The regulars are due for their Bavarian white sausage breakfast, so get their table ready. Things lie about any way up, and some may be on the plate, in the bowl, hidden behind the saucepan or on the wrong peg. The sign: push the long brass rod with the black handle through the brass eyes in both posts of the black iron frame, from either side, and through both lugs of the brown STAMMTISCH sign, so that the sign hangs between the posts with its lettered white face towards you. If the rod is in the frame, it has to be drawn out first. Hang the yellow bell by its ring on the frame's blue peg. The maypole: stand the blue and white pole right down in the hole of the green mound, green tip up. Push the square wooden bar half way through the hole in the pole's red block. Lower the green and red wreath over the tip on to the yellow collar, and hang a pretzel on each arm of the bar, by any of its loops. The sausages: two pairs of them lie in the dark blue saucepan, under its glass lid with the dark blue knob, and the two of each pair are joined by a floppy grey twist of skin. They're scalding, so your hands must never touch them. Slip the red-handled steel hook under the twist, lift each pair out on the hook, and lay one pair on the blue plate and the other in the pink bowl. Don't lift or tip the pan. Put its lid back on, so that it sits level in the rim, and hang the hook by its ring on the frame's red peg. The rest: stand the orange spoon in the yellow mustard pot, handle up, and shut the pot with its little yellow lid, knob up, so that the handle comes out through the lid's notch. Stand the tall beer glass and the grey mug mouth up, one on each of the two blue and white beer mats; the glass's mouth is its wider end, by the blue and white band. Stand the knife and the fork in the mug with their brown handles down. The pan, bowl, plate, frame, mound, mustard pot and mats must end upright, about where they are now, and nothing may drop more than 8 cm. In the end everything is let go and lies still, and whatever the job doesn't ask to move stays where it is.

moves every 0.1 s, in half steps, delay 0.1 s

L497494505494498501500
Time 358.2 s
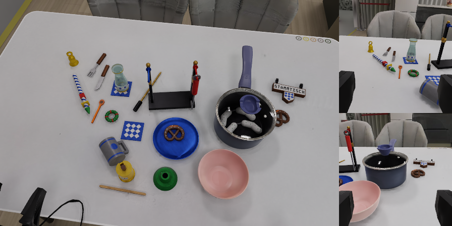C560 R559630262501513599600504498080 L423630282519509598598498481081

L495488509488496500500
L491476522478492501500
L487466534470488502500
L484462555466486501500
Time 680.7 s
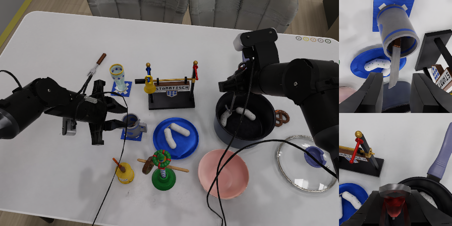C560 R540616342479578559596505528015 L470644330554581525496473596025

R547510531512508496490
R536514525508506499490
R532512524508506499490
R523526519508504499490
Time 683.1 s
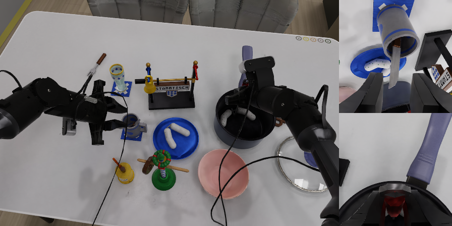C560 R549643352483573566597502523015 L470644330554581525496473596025

R510420470525502504490
R513400466521502503490
R513382464521502503490
R512376460519502503490
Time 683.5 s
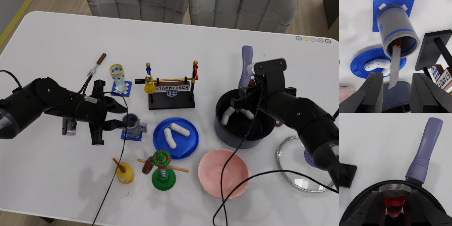C560 R550632346481565574597501524015 L470644330554581525496473596025

R510384456517500504490
R509390454515500504490
R508410460511500504490
R506426469509502505490
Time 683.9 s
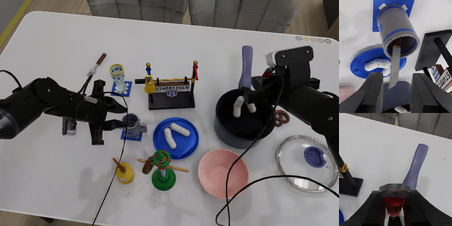C560 R552613340480558579597501524015 L470644330554581525496473596025

R503448481507502503490
R502462490506502501490
R504474497506502501490
R502480500
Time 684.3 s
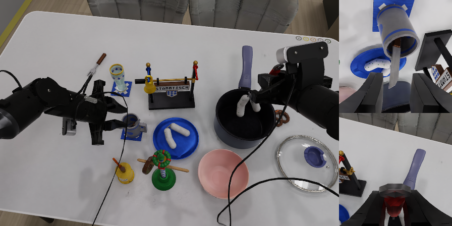C560 R552607337480556580597501524015 L470644330554581525496473596025

R502482502
R502484502
R503484504
R503484504
R503486504
R500488502
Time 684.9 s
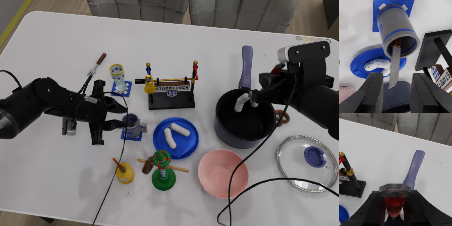C560 R553606336480556581597501523015 L470644330554581525496473596025

R500490502
R500494502
R501496504
hold
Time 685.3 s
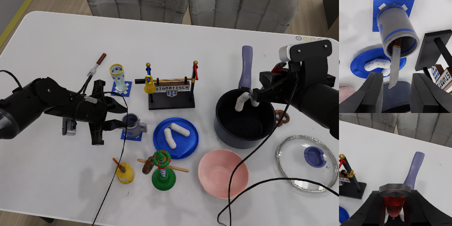C560 R553605336480555581597501523015 L470644330554581525496473596025

hold
hold
hold
hold
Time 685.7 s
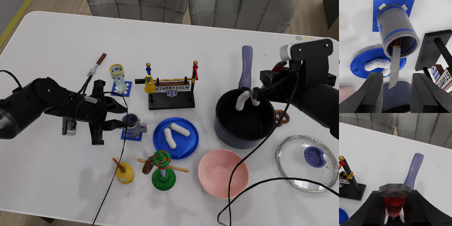C560 R553604337480554582597501523015 L470644330554581525496473596025

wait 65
R490502471498490502490
R479502442496482503490
R472504419494476501490
R466504408492472501490
R466506404492470503490
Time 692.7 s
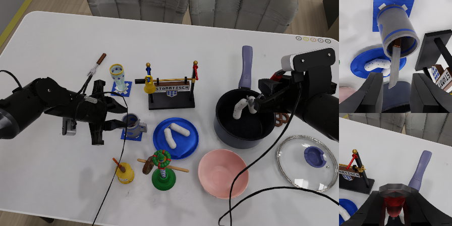C560 R550604329473554580595502530015 L470644330554581525496473596025

R473510427492476503490
R469516428493476505490
R466520420493472505490
R460524409491468505490
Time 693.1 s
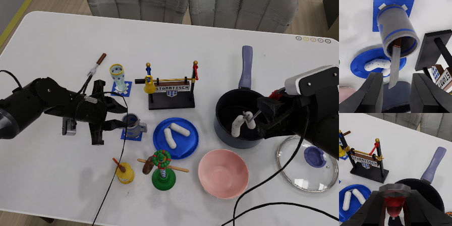C560 R547603318464554576591503541015 L470644330554581525496473596025

R465522426491472507490
R461532427491470509490
R458542423491468509490
R453550414490464512490
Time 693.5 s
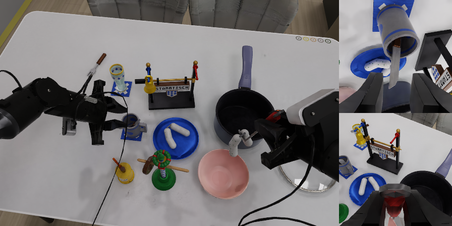C560 R543604307456554571586503551015 L470644330554581525496473596025

R458540433490470512490
R458538435490470514490
R458542431492470513490
R461554443490474514490
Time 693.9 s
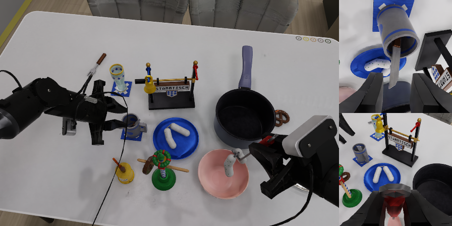C560 R540609297448554566580503560015 L470644330554581525496473596025

R466562461490480514490
R470568474488484514490
R472572478488486516490
R475572481488488516490
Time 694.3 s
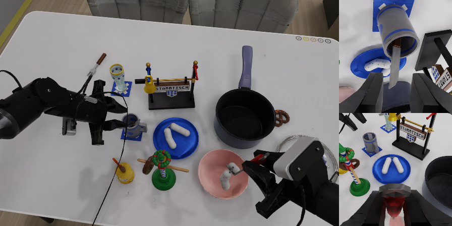C560 R538617292444555562575502566015 L470644330554581525496473596025

R475572481488490516490
R469554493486490512490
R460538502483490509490
R451528509481490505490
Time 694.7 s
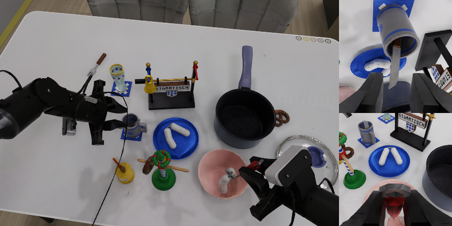C560 R539626293446557562576501565015 L470644330554581525496473596025

R449524514478490503490
R450526515476492500490
R452528517475492498490
R461532508473494496490
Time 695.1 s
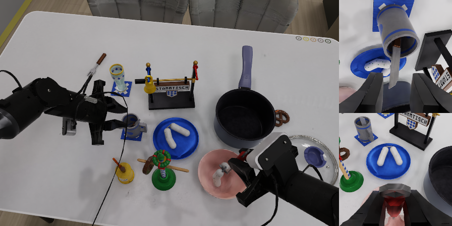C560 R534628299449563559576500565015 L470644330554581525496473596025

R469538498471494494490
R477542493471494492490
R481544495470496490490
R486546488472496490490
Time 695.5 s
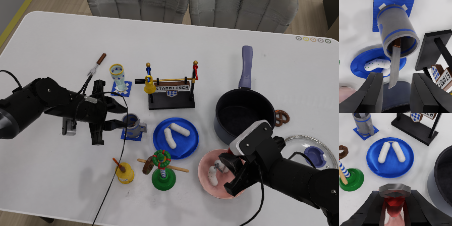C560 R530630302453571553576501565015 L470644330554581525496473596025

R493546483475496492490
R497548478477496493490
R496548474477494495490
R498536470479494497490
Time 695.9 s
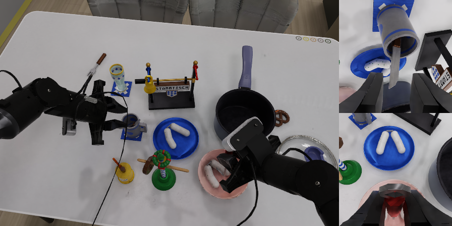C560 R530634302458577548576501565015 L470644330554581525496473596025

R501526465484494500490
R502500469486496500490
R502478473490494499490
R505462477492496499490
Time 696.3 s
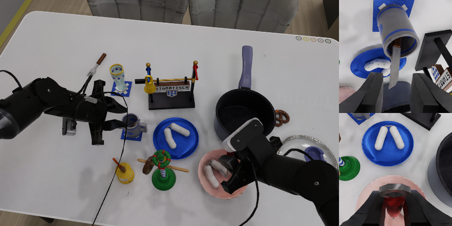C560 R531633302460578548576500564015 L470644330554581525496473596025

R505456479494498499490
R503474479492498499490
R501492480490496501490
R499508480488496502490
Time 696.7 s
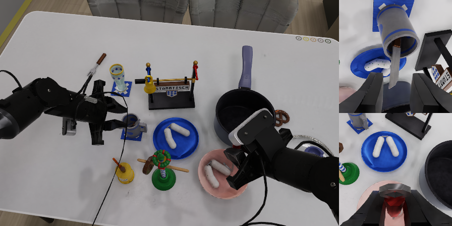C560 R533624302461577551577497564015 L470644330554581525496473596025

R499516480486496500490
R497516478486496502490
R497518478486496502490
R497520480488496502490
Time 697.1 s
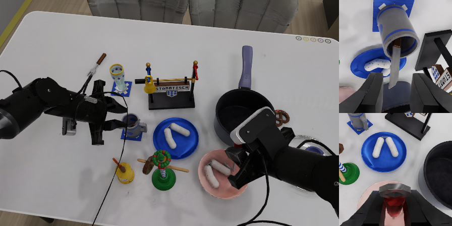C560 R533623302461577551577497564015 L470644330554581525496473596025

R497518480488496502490
R496516484490496501490
R496514488492498501490
R499512492
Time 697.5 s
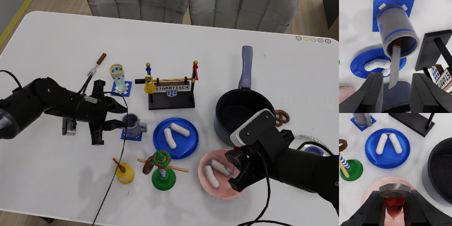C560 R533624300460578548576500565015 L470644330554581525496473596025

R499510496
R500506498
hold
hold
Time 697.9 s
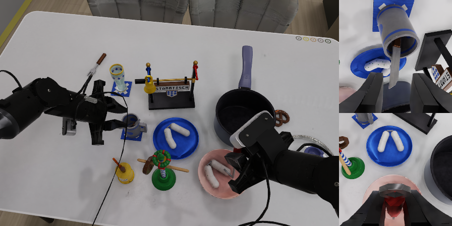C560 R533625300460579546576501565015 L470644330554581525496473596025

R496494511502506500490
R493488521504510499490
R488474542510520499490
R485458561518526497490
R481450578524532497490
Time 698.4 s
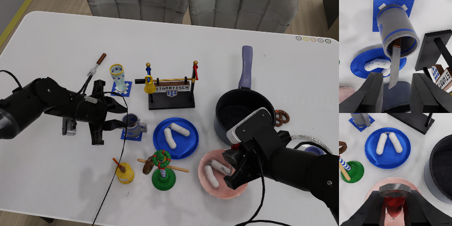C560 R531624302463579549580501560015 L470644330554581525496473596025

R478448584526536498490
R475458591528536500490
R472464595531534502490
R472474595531530504490
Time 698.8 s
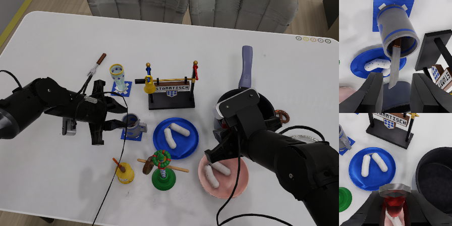C560 R527621313474576560590496543015 L470644330553581525496473596025

R470478595533526505490
R471484591531522506490
R471484591531520506490
R470488587531516506490
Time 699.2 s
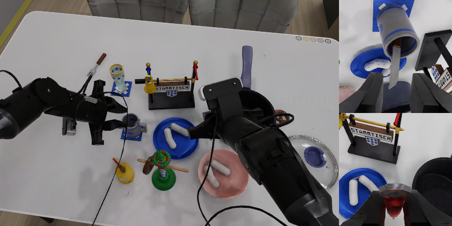C560 R524626325486572568596495526015 L470644330553581525496473596025

R472486581529514506490
R475474560527506504490
R475468550525500502490
R476466546524498500490
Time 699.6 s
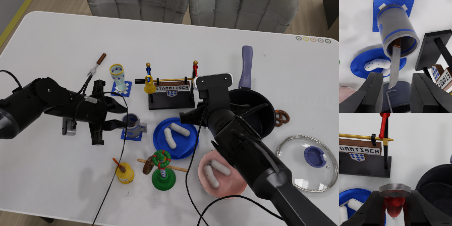C560 R523633335494569572599496512015 L470644330553581525496473596025

R476466544524498500490
R477462538522496501490
R478458531520494501490
R478454528520492499490
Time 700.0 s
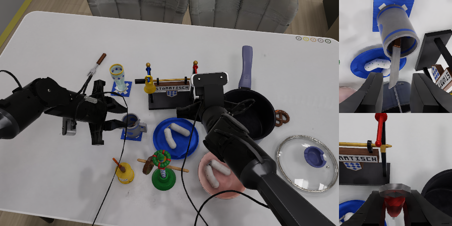C560 R522636340497567575600497507015 L470644330553581525496473596025

R480454527518492499490
R479454525518492497490
R479454525518492497490
R481454525518492497490
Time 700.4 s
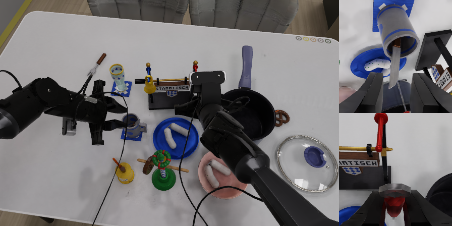C560 R521638343497566575600498506015 L470644330553581525496473596025

R483450521518492497490
R484446514518490497490
R486442512518490497490
R485440510519490495490
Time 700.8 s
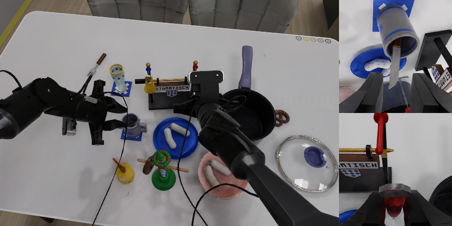C560 R520640345498566575600499504015 L470644330553581525496473596025

R485440510519490495490
R485442510518490495490
R487448508516490496490
R493458505512494498490
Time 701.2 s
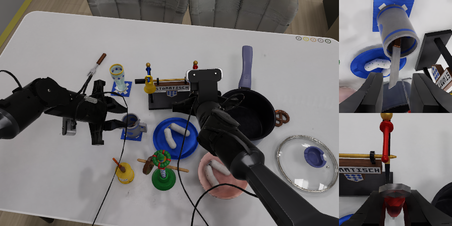C560 R519637346496563578600498507015 L470644330553581525496473596025

R498474502506496499490
R500488500
hold
hold
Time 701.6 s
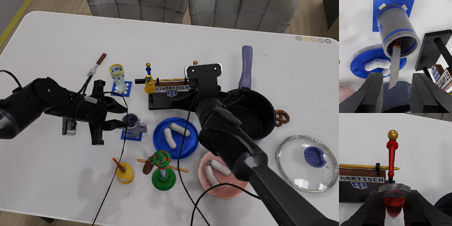C560 R518633346495560580600496509015 L470644330553581525496473596025

hold
R499514504496502503490
R497522508494504503490
R498526510492504503490
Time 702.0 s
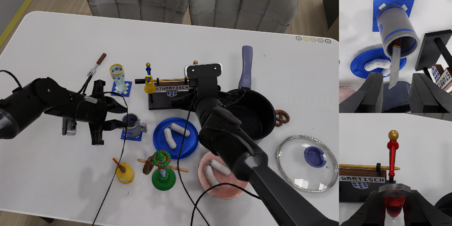C560 R518632346494560580600498509015 L470644330553581525496473596025

R499534508492504503490
R501538506490504501490
R503534506492504501490
R503532508492504501490
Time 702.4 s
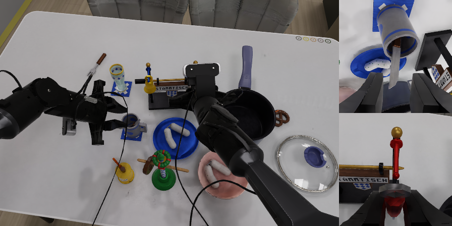C560 R517635348494562578600500508015 L470644330553581525496473596025

R503532508492504501490
R505528505492504499490
R508522503494504499490
R510518501496504499490
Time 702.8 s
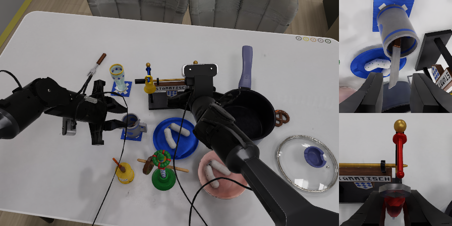C560 R516637349493563577600502507015 L470644330553581525496473596025

R508516501
R510516501
R510516501
R508514501
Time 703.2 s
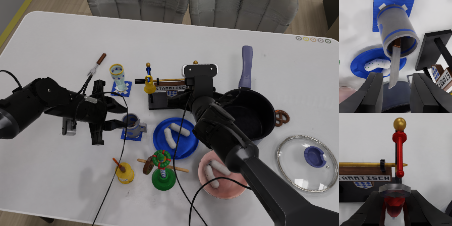C560 R516638349493564577600502507015 L470644330553581525496473596025

R508510501
R506506499
R504502499
hold
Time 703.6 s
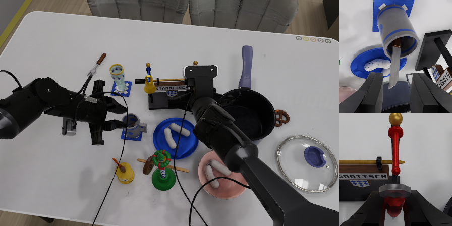C560 R517639349495564576600501506015 L470644330553581525496473596025

hold
R501500504
R499500510
R498500514
R498496514
R497496508
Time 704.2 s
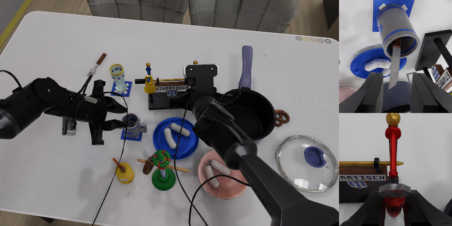C560 R517640350495565576600501505015 L470644330553581525496473596025

R497494505
R496494503
R496492503
R496494503
R496494503
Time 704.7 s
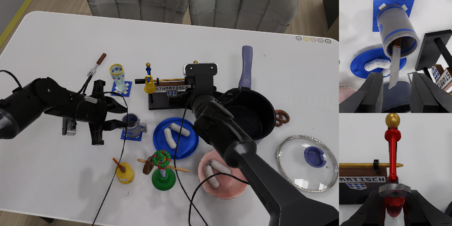C560 R517640351495565576600501505015 L470644330553581525496473596025

R498496500
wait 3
R499500494
R501500490
R499500494
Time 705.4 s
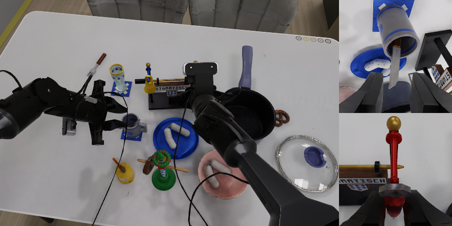C560 R517640351495565576600501506015 L470644330553581525496473596025

R498496498
R496492503
R497490505
R497492505
